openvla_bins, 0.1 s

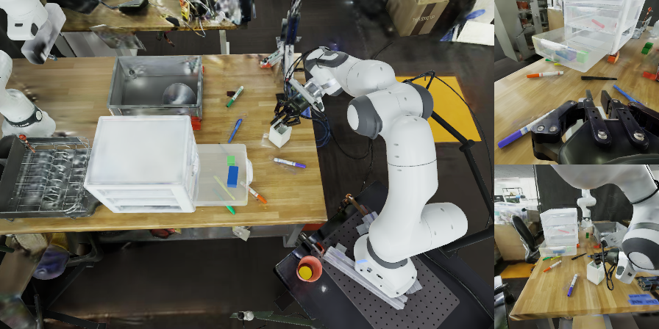R 114 -165 1318, -75 65 9, -59 -72 36, 21. Camera 1229, 1 -44 -90

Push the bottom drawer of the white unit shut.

116 144 125 134 143 133 0
